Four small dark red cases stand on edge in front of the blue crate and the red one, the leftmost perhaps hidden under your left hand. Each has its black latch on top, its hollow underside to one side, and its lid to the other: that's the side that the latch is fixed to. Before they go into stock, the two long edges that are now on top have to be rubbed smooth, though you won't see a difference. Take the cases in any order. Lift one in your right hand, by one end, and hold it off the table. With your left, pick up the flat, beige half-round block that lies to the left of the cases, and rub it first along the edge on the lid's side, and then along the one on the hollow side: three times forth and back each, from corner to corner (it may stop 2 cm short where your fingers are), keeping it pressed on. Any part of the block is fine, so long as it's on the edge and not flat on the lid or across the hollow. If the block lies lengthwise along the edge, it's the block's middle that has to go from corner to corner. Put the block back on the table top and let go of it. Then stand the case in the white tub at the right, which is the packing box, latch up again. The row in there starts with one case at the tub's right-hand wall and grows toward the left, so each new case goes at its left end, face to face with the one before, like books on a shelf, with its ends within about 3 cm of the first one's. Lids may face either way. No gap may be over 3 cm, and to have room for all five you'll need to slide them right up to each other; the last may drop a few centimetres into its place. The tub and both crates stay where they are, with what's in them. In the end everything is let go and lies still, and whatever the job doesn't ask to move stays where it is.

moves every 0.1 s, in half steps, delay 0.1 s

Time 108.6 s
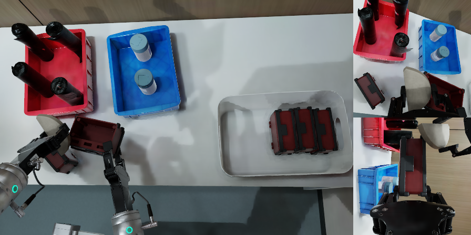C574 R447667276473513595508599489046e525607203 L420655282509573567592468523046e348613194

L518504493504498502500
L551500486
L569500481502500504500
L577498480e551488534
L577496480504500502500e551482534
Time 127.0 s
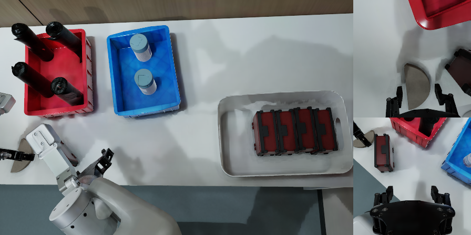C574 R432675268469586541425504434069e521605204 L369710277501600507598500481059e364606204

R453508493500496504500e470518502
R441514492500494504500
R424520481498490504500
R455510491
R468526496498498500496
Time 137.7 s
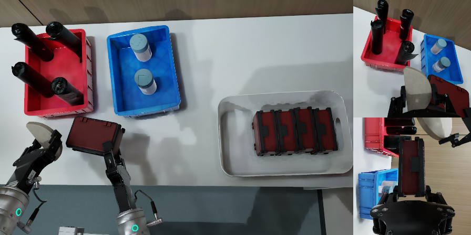C574 R447667276466512593507599489046e528607202 L417655279503559580591465522046e344600193

L511510511
L509510507
L504508504
L504506502
L516502497
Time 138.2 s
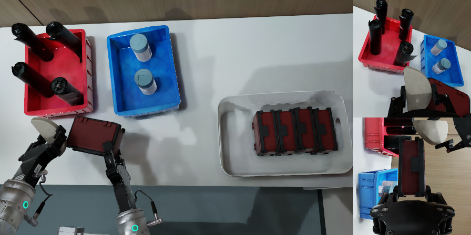C574 R447667276467513593507599489046e528607202 L418657281502560580591465524046e347601195

L528500494502500502500
L553498490
L567500485
L575496483502500502500
L575496485
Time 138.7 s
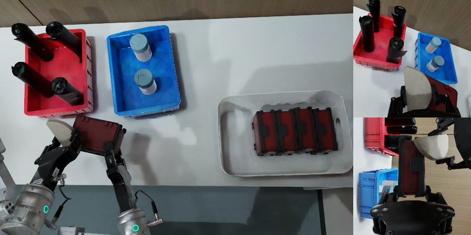C574 R447667276467513593507599489046e528607202 L430656279500558581591466525046e355601200

L563498487502502502500e554484528
L543498491e544478521
L508498499502500504500
L480502505502498504500
L449508512502498504500
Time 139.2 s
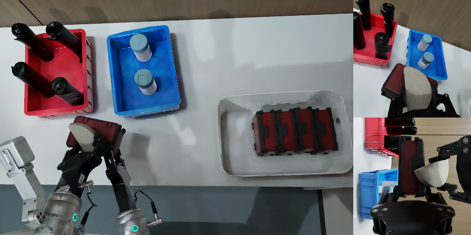C574 R447667276466513593507599489046e528607202 L438655278500557582591467524046e363599204

L431508515502498504500
L421510516502498504500e450482478
L423510514502498502500e452482475
L437506513502496504500
L455506509
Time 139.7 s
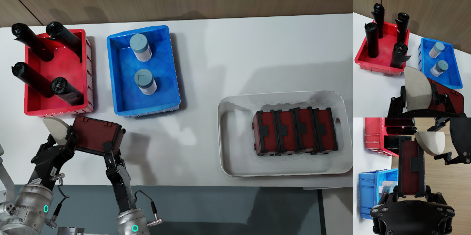C574 R447667276466513593507599489046e528607202 L422657281497555584592468524046e354597200

L494502500502500502500
L516500495
L551498486502500502500
L567498485
L579498482502502502500
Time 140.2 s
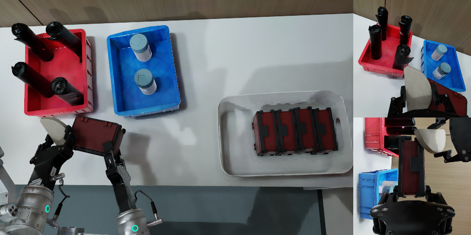C574 R447667276467513593507599489046e528607202 L424657281494553584592469526046e356597201

L577496484e572484531
L561498488502500502500e564478523
L544494493
L508500497502500504500
L480504503
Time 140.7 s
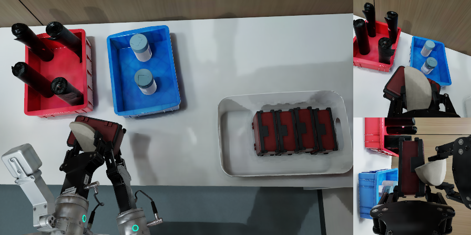C574 R447667276467513593507599489046e528607202 L439656278493551585592470525046e369594207

L449506512502498504500e475478492
L431508515e463474487
L421506518504498504500
L421508516
L439508512502496504500
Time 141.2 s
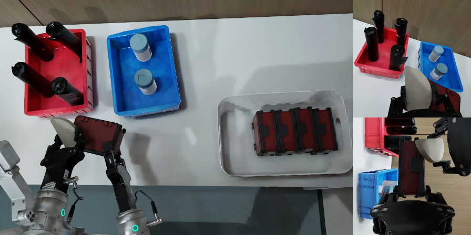C574 R447667276467513593507599489046e528607202 L426657281492549587592471525046e363591205

L455506509
L492502501502498502500
L516500495
L551498488502500502500
L565496485e568484525
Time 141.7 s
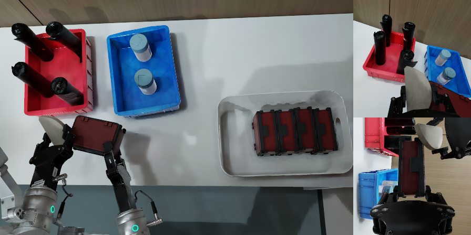C574 R447667276467513593507599489046e528607202 L421657282488547587592472527046e361591204

L579496484502502502500e578482524
L548494493
L518500497
L496502500
L496502500
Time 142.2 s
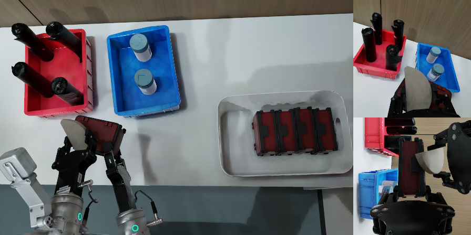C574 R447667276467513593507599489046e528607202 L433656280489546588593473526046e372589207

L496502498
hold
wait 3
R492500503500500500506 L488502503
R486502503 L474502506
R472504506 L451506512
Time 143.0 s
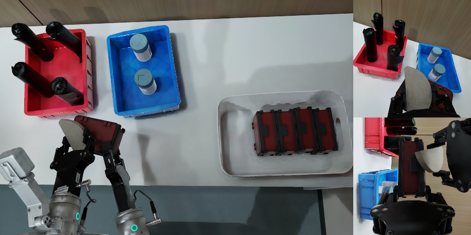C574 R446667276466513593507599489046e527608202 L431657280489546588593473526046e370589207

R465504509 L431508515502498502500e455490485
R472504506 L447504512e469488488
R474504506 L449504512
R469506508 L439504514
R466508506 L433506513
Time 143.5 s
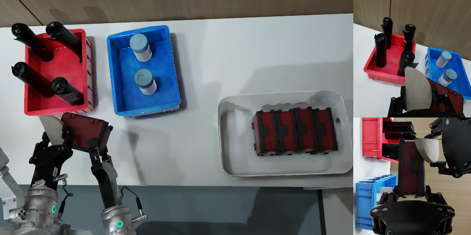C574 R438667278466512593506599490046e521609203 L418658283488545588593473526046e361588204

R469508508 L435504513500500502500
R467508508 L433504515
R474508506 L447502512
R484508503e490516497 L465502509
R488506505e494516496 L475500508502500502500
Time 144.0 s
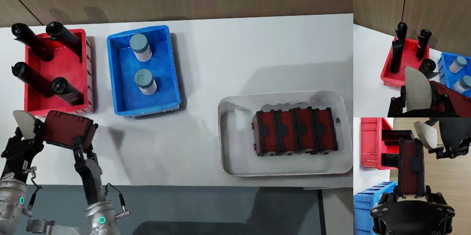C574 R429667280466512593507599490046e514612204 L402660286488545588593474526046e351588199

R492508503 L494498502
R498506500 L522496496502500502500e513512509
R502506500 L554494492504500502500e532514522
R502504500 L571498487
R502504500 L581496484502502502500
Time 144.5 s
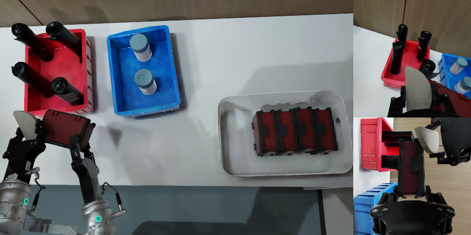C574 R428668280466512593506599489046e513613204 L408659285485543589593475528046e355589201

R502504500 L581492486
L567494489504502502500
L550494492
L512500499
L484502505504500502500e504484500
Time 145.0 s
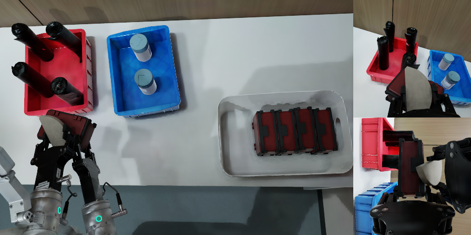C574 R428668280467513593507599489046e513614204 L420658282485541590593476527046e364589205

L453504511e483482493
L437504517504500504500
L453502511
L463502509
L463502509502500500500
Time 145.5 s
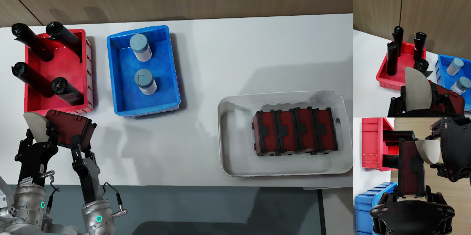C574 R428669280467513593507599489046e513614204 L409659285483539591593477527046e360587203

L453502509
L474502506
L480502505502500502500
L482502505
L478502506504500502500
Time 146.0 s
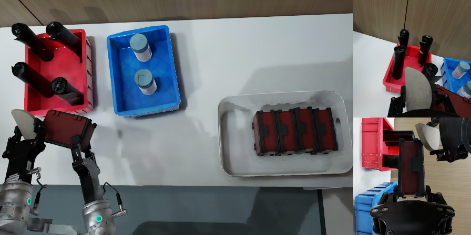C574 R428669280467513593507599489046e513614204 L402660286482538591593477528046e355588201

L488500505e485514493
L494496500e485510493
L494492496
L494488494
L496484494
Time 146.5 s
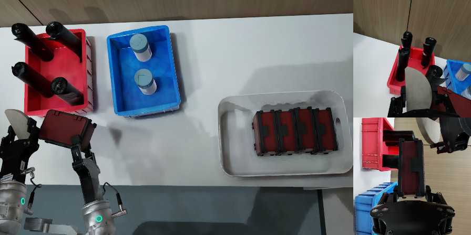C574 R428669280466513593507599489046e513614204 L399659286482536591593477528046e353589199

Re508508497 L496486496
Re508508497 L498492498
R506504502
hold
hold
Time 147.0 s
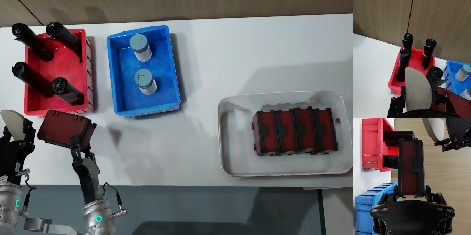C574 R428669280466513593506599489046e514615204 L398657286482536591593477527046e351587198

hold
hold
hold
hold
hold
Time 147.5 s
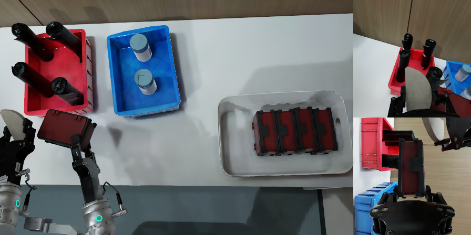C574 R428668280466512593507599489046e514614204 L398657286482536592593477527046e350587198

hold
R504500498494500502500 L500500504496508502500
R508500497490502505500 L501500508492518505500
R512494499484504507500 L497498510494526504500
R514492499480504507500 L497498512494532502500
R516488499479504510500 L495496508498534502500e445506454
R518488499477504510500 L492490507502534502500e446512452
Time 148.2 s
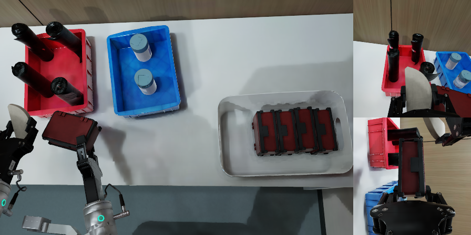C574 R432669279468525591501596473046e519611203 L400657288506540592598482502046e342586191

R518488499477504510500 L494496500506532502500
R518486499477504512500 L496496500510532503500
R518488499477504512500 L500502496512532505500
R518488499477506510500 L500502494514530505500e476522472
R518488499477506510500 L503506490518528505500e478530478
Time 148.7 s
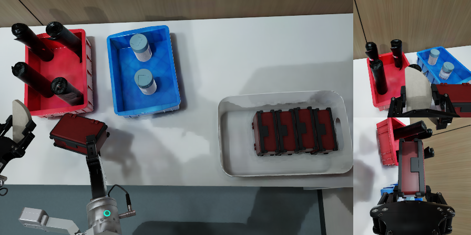C574 R436668278469542585492588454046e526606203 L401655288531532589595486472046e334588184

R516488499477504510500 L503512486521526507500
R518488501477504510500 L511516481523524508500
R518486501479506512500e525490492 L513520479525522508500
R518486499479506512500e525492490 L520526476527520510500e504540504
R518492497477506510500 L522530476527518512500e506546506
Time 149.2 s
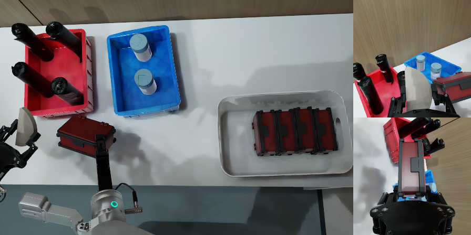C574 R441667277468557576482575436046e532601201 L404657283550516585586502449046e333594182

R518490499477506510500 L524530474529514510500
R520488503477506510500 L526526472531512512500
R520488503477506510500 L532528470531508512500
R518488503481504509500 L530526472529504510500
R512490505488502505500 L523522480516504505500e510540501
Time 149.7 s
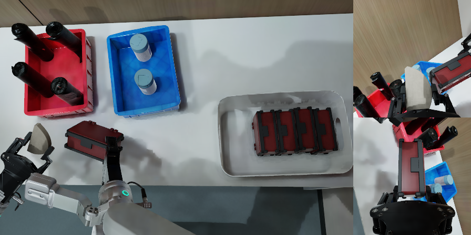C574 R446666275466571562473555421046e536598199 L412662276558495581579529445046e337605185

R510492503490504505500 L517520489514502503500e510542499
R508492501488504505500 L514516495518498503500
R510494501488504505500 L522518492516498503500
R508494503492502505500 L520514495512500501500
R506496504 L512510497508500501500
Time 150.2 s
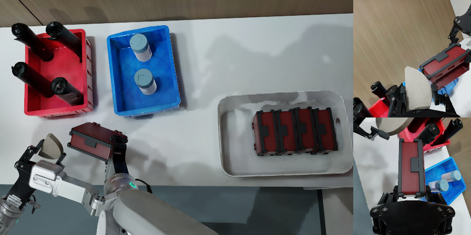C574 R448665274465575556470547417046e538596199 L415665274559487580577538450046e340613187

R506494504496502502500 L510506495508498501500
R506494502492502503500 L511504491510498499500
R506494504492502503500 L513504489510498499500
R506494504494502502500 L511504489510498499500
R504496502 L508502495
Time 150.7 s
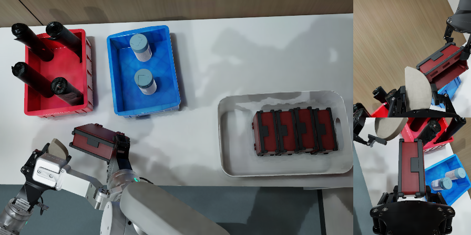C574 R449665274463578551468541415046e538595198 L418666272558480579578544455046e343617188

R502496504 L504502500
R500496502
R500496502
hold
hold
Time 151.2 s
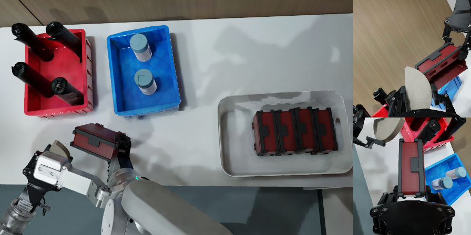C574 R449664275463578551467541415046e538595198 L418666272557478579578544456046e344618188

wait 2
L504508500494496502500
L510514499490492505500
L512508501494496502500
L506504506
L504502506
L504502502
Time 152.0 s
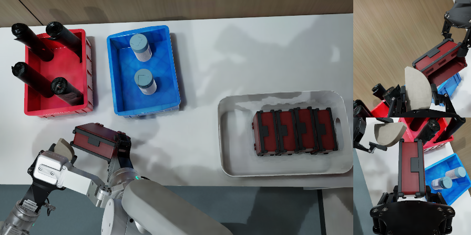C574 R450664275463578551467541415046e538595198 L420668273555483582579544457046e344618188

L514502497498498502500
L527500490496496502500
L551496480494498500500
L564492475494498500500
L570490473496498502500
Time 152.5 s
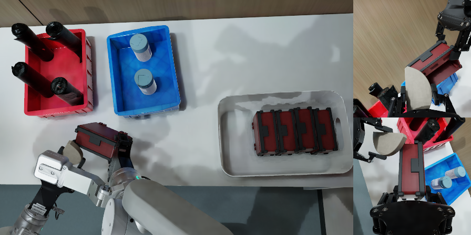C574 R450664275464578551467541415046e538595198 L426669271552486584579544458046e346619189

L570492473496498502500
L557494478496498500500e514514503
L547494481496500500500e508512501
L510500495494498502500
L484500505494498502500
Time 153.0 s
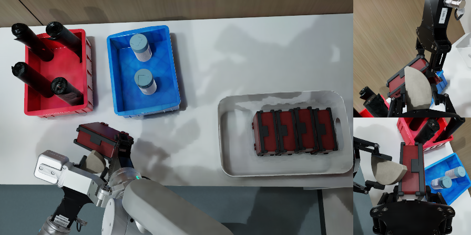C574 R450664275464578551467541415046e538595198 L439668266550491586580544458046e349620191

L453500519494496502500
L434504529494494504500
L426504529494494504500
L428504529494494504500
L441502522496496504500
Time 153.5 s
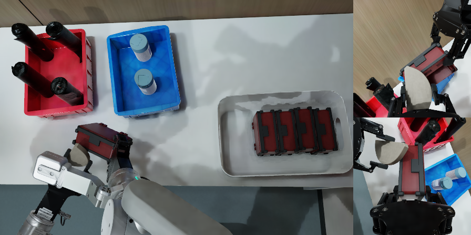C574 R449664274463578551467541415046e538595198 L427668271548497588580543458046e344616188

L457500517496496502500e477492482
L490500503494496502500e489500489
L516498493496496502500
L549494480496498500500
L564494475496498500500
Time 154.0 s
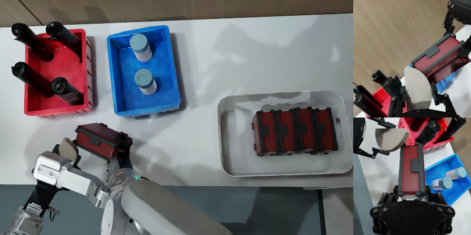C574 R449664274463578551467541415046e538595198 L423669273544502590580544460046e341615186

L576494468496498500500
L574494469496498502500
L560496474494500500500
L547496481494500500500
R496500498 L512498495496498502500
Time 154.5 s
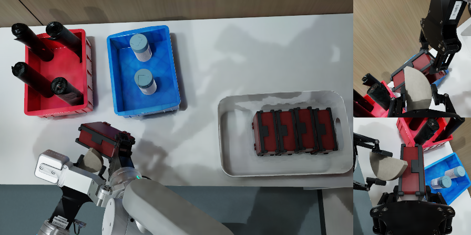C574 R450664275464578551467541415046e538595198 L437668267541507591581544460046e346617190

R496500496 L490498505496498502500e487500489
R496500498 L457500519494496502500e470492478
L434504527494494502500
L424504532494494502500
R504500502 L428502531494496502500
